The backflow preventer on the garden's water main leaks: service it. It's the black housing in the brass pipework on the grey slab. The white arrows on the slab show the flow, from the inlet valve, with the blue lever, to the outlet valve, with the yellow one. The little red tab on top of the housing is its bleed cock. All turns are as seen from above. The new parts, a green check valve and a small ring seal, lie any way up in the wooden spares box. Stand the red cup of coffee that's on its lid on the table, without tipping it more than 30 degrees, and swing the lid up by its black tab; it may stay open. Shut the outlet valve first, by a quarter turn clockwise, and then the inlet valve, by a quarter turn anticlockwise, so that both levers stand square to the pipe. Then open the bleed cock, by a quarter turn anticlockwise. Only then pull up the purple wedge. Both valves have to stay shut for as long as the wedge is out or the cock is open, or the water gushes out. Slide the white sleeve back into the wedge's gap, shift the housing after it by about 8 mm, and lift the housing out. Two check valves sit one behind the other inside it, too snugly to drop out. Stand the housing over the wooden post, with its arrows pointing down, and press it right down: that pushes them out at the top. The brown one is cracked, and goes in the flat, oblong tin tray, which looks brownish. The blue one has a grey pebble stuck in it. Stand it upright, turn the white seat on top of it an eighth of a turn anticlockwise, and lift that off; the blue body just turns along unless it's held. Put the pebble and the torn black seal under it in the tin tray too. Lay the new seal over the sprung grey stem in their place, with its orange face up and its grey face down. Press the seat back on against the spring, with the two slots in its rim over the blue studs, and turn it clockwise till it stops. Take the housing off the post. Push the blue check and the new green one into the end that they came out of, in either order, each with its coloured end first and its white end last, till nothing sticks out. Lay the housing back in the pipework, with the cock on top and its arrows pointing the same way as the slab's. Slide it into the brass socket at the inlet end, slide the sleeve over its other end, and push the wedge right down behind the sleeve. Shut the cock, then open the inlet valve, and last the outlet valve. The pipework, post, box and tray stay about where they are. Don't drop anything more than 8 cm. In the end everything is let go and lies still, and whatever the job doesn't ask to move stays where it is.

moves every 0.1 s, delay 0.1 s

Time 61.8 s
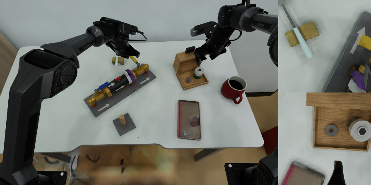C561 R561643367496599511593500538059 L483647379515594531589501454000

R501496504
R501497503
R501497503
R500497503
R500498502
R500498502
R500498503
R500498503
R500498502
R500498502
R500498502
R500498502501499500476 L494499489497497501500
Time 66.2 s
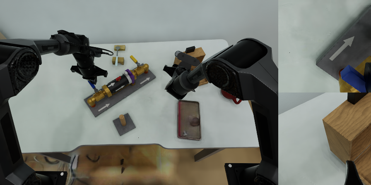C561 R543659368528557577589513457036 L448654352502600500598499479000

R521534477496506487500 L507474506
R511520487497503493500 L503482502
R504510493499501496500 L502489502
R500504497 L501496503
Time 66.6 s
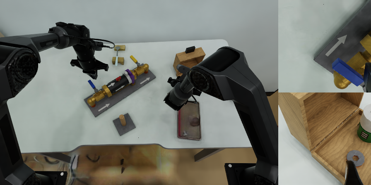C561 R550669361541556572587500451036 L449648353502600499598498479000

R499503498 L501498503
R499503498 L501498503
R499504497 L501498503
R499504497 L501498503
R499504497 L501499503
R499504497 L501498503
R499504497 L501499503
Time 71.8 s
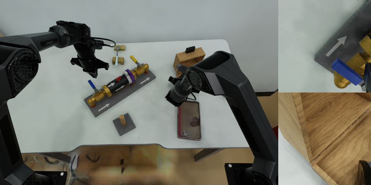C561 R552678369540555573587500452009 L450647354501600500598499478000

R502501497499501500495
R502501497
R503501497
R502501497
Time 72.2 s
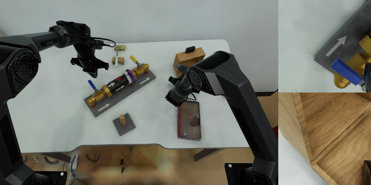C561 R553678369540555573587500452000 L450647354501600500598500478000

R502501497
R502501497
R503501497
R502501497
R502501497
R502501497
R502501497
R502501497
R502501498
R502501498
hold
R501498499500500500540
R501497499500500500540
R499493498498498501530
R495490499496495503511
R495489499495493503500
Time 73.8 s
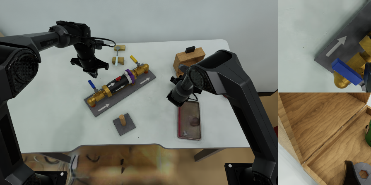C561 R554678368541557571587499451040 L450647354501600500598500478000

R495488502496493502500
R496489505499495501500
R496490506501496500500
R497491506502498500500
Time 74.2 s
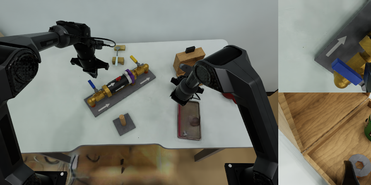C561 R554677366536563569589498455041 L450647354501600500598500478000

R497492506503498500500
R497492507503498500500
R498492507503499500500
R498491507503499500500
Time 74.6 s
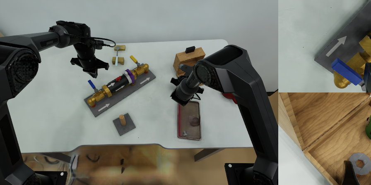C561 R553677366535564569590498456041 L450647354501600500598500478000

R498491507503499500500
R498491507503499500500
R498491507503499500500
R497491507503499500500
R497492507503499500500
R497492507503499500500
R497492507503499500500
R497492507503499500500
R497491507503499500500
R497492506
R498493506
R499494505
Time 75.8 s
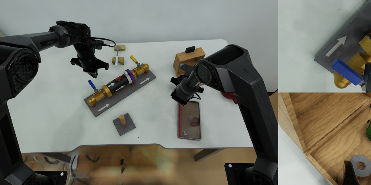C561 R553676366535563569590498456041 L450647354501600500598500478000

R499495505
R499495505
R499495505
R499495504
R499495504
R499495504
R499495504
R499495504
R500497506502504500500
R500499506502508500500
R501503507501511500500
R503510503500513499500
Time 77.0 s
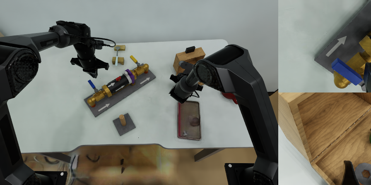C561 R553675369537561570588500453041 L450647354501600500598500478000

R502512500499509499500
R501512498499505499500
R500508497
R500506497
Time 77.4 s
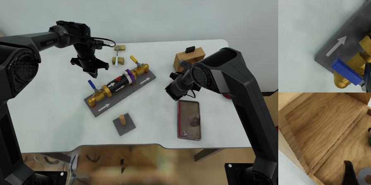C561 R554677370544561566583500445041 L450647354501600500598500478000

R500504497
R499504498
R499504498
R499504498
R499504497
R500504497
R500503497
R499502498
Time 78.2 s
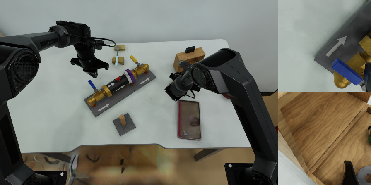C561 R554678370544561566583500444041 L450647354501600500598500478000

R499502498
R499502498
R499502498
R499502498
R500502499
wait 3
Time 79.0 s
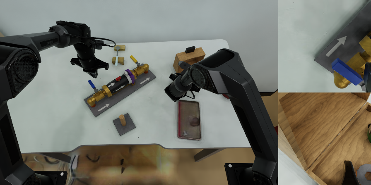C561 R554678369544561565583500444041 L450647354501600500598500478000

hold
R500503499499500500495
R499505498500500500495
R499504498500500500495
R500503498500500500495
R500503498499500500495
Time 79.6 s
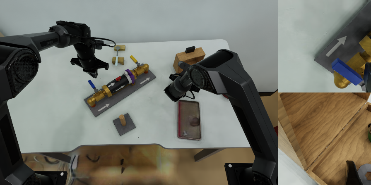C561 R554678369545561566583499444035 L450647354501600500598500478000

R499504498499500501495
R499503498499500501495
R499503498499500501495
R499503498499500501495
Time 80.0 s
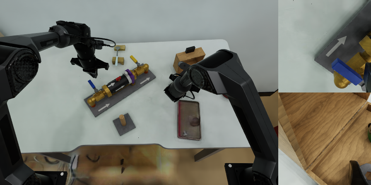C561 R554679369545561566583499444028 L450647354501600500598500478000

R499503498499500501495
R499503498499500501495
R499503498499500501495
R499503498499500501495
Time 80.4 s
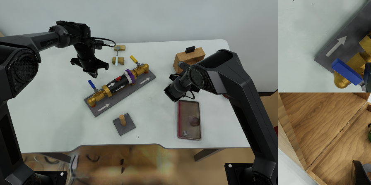C561 R554678370545560566583499444023 L450647354501600500598500478000

R499503498499500501495
R500503498499500501495
R500503498499500501495
R500503498499500501495
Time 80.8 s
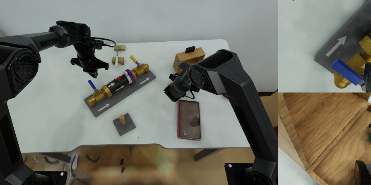C561 R554678370545560566583499444016 L450647354501600500598500478000

R500503498499500501495
R500503498499500501495
R500503498499500501495
R500503498499500501495
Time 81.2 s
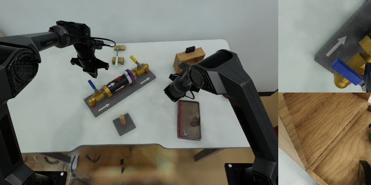C561 R554678370545560566583499444008 L450647354501600500598500478000

R500503498499500501495
R500503498
R500503498
R500503498
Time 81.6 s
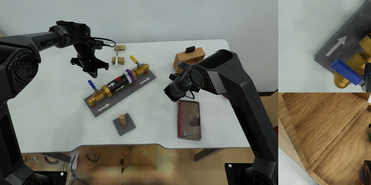C561 R554678370545560566583500444000 L450647354501600500598500478000

R500503498
R499503498499499500507
R499502498
R500502498
R500503498
R500503498
R500502498
R500502498
R500499498499499500538
R500496499499499500538
R499495499499499500526
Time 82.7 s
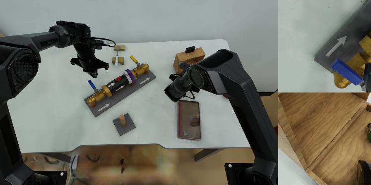C561 R554678369545561566583499444021 L450647354501600500598500478000

R499494501499499500507
R498494502
R499495503
R499497503
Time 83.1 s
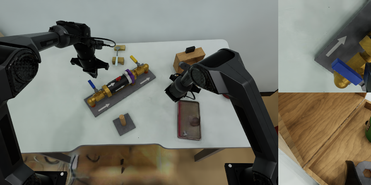C561 R554679368544562565583499444037 L450647354501600500598500478000

R500500503
R499502503
R499503503
R499503503
R499503503
R499502502
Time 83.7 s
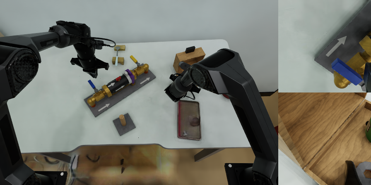C561 R554679369544562565583500444037 L450647354501600500598500478000

R499503502
R499503502
R499502502
R499502502
R499503502
R499503502
R499503502
R499502502
R499503502
R499503502
R499502502
R499502502
R499499502
R499495501
R499489501500495499500
R499483501500491498500
R498481502500479498500
R498480504501469498500
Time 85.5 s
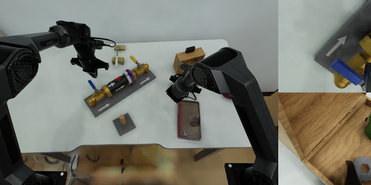C561 R553678367540564566586498449037 L450647354501600500598500478000

R499481507502462499500
R497483508503459500500
R495485510503457501500
R494486510504456501500
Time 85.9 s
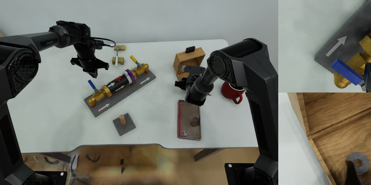C561 R554676365512567573599496487037 L450647354501600500598500478000

R494488512505462501500
R494490512506468501500
R493492511506480501500
R494494511506490502500
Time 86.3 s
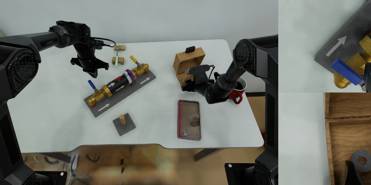C561 R553677365482569570597498526037 L450647354500600500598500478000

R495493512506496502500
R496491512506498502500
R498488513507499501500
R498488513507500501500
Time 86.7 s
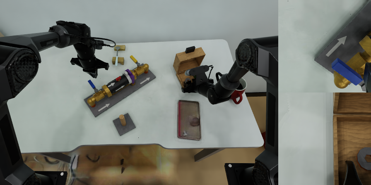C561 R552678364478569569595499532037 L450647354500600500598500478000

R499488513507500501500
R499488513506500501500
R498488513506500501500
R499489512506500501500
R499489512506500501500
R499489512506500501500
R499489512506500501500
R499489512506500501500
R499489512506500501500
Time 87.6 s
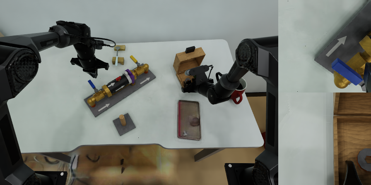C561 R552678365478569569595499532037 L450647354500600500598500478000

R499490511505500501500
R500492507504500501500
R500495504
R500496503
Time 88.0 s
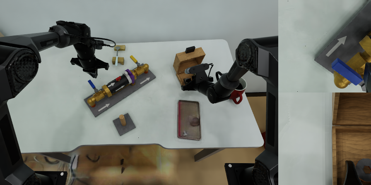C561 R552676367477566572595499531037 L450647354500600500598500478000

R500497502
R500497502
R500498502
R500498502
R500498501
R500498501
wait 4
R500502502
R499505503
R499508504
R499512502
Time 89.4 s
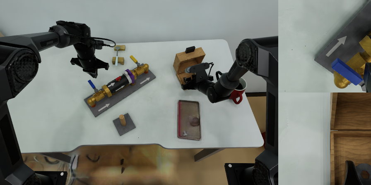C561 R552676368477565573595499531037 L450647354500600500598500478000

R500513500
R500511499
R500508499
R500505499
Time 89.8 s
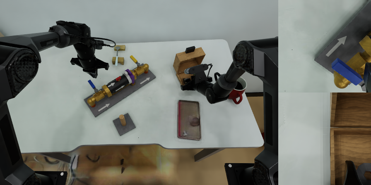C561 R552679369477565573595499531037 L450647354500600500598500478000

R500503499
R500503499
R500503499
R499503499
R499503498
R500503498
R499503498
R499503498
R499503498
R499503498
R499503498
R500503498
R500502499
hold
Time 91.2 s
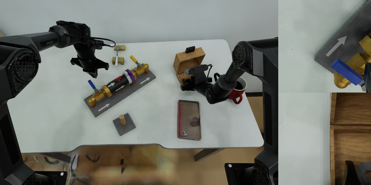C561 R552680369477565573595499531037 L450647354500600500598500478000

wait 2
R500502499500500499495
R499502499500500499495
R499502499500500500495
R500502499499500500495
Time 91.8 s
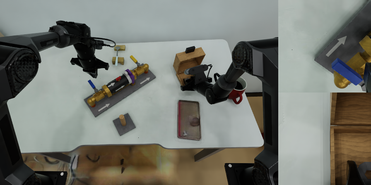C561 R552680369477564573595499531033 L450647354500600500598500478000

R500502499499500500495
R500502499499500499495
R500502499499500499495
R500502499499500499495
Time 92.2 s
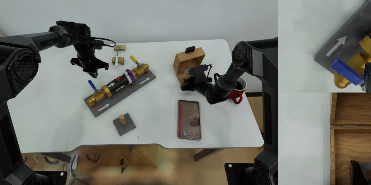C561 R552680369477564573595499531027 L450647354500600500598500478000

R500502499499500500495
R500502499499500500495
R500502499499500499495
R500502499499500499508
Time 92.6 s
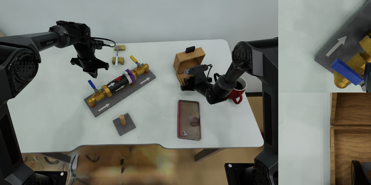C561 R552680369477564573595499531025 L450647354500600500598500478000

R500502499
R500502499
R500502499
R500502499
R500502499
R500502498
R500502498
R500501499
R501502499
R501502498
R501502498
R501502498
R501502498
R501502498
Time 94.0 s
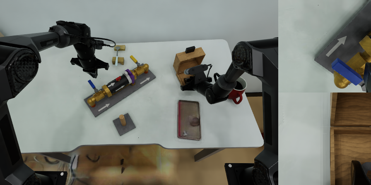C561 R552680369477564573595499531025 L450647354500600500598500478000

R501501499
R501501499
R501501498
R501501499
R501501499
R501501498
R500501498
R500498498 L500500500500500500530
R500494498 L500500500500500500530
R502486496 L500500500500500500521
R502478494
R503469492
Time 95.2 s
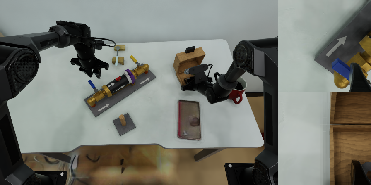C561 R552678368478566572595498531025 L450647354500600500598500478029

R503465489
R507454495503504502500
R511445503504509502500
R517435513503519506500
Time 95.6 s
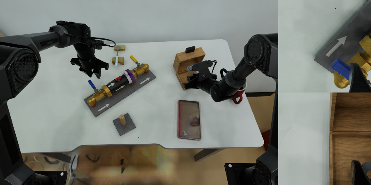C561 R553667366479565573595498530025 L450647354500600500598500478029

R520432518500528510500
R510445511492532518500
R499459505486533525500
R480478495480529532500
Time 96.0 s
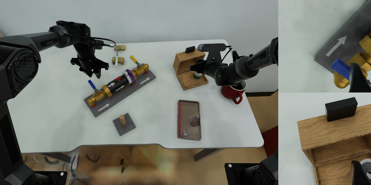C561 R559648370494566574600508502025 L450647354500600500598500478029

R465492488477525535500
R455505478474522535500
R451513472471521533500
R449519464467520530500
